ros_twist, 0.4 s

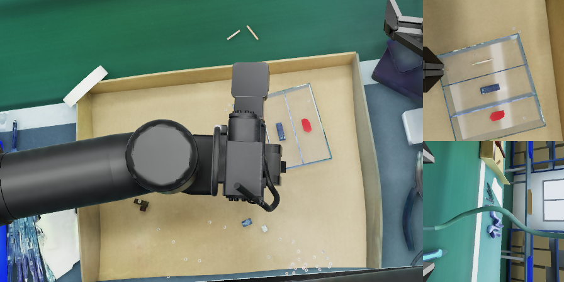R 464 -217 122, 95 16 -27, 17 -99 0, 107. L 232 51 57, 1 0 -100, -14 -99 0, 2. Camera 152 -16 854, 16 17 -97, -9 -98 -18

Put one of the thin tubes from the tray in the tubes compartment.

right_twist: {linear: {x: 0.000, y: 0.000, z: 0.000}, angular: {x: 0.00, y: 0.00, z: 0.00}}
right_gripper: {position: 0.107}
left_twist: {linear: {x: 0.047, y: 0.006, z: -0.006}, angular: {x: 0.00, y: 0.02, z: 0.59}}
left_gripper: {position: 0.000}
